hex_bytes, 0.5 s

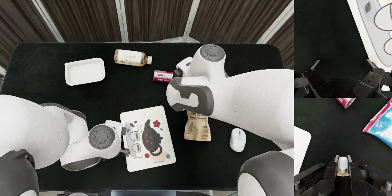R 185 784 317, 0 100 0, 82 0 58, 16. L -141 862 94, -6 100 -1, 98 6 -21, 85. Camera 872, 1 93 37, 100 -1 0

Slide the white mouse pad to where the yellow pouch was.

800800800800800800FF58178EA7F57FB804777001
